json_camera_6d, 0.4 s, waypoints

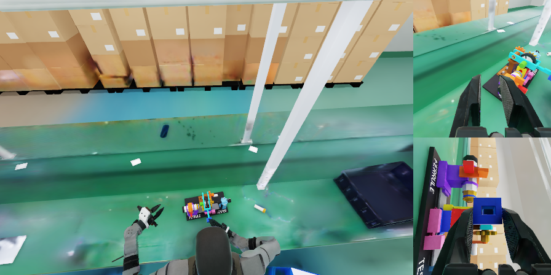R 20 474 952, -82 -46 33, 1 -60 -80, 30. L -239 365 877, 59 -43 68, 80 45 -41, 20. Camera 1129, -1 -66 -75
{"right": {"position": [0.020, 0.474, 0.952], "rotation": [-0.570, 0.656, -0.494, 0.012, -0.595, -0.804], "gripper": 0.030}, "left": {"position": [-0.239, 0.365, 0.877], "rotation": [0.128, -0.785, -0.607, 0.798, 0.445, -0.407], "gripper": 0.020}}

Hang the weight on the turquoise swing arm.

{"right": {"position": [0.019, 0.467, 0.959], "rotation": [-0.571, 0.656, -0.494, 0.007, -0.597, -0.802], "gripper": 0.000}, "left": {"position": [-0.239, 0.365, 0.877], "rotation": [0.129, -0.785, -0.606, 0.798, 0.445, -0.406], "gripper": 0.019}}
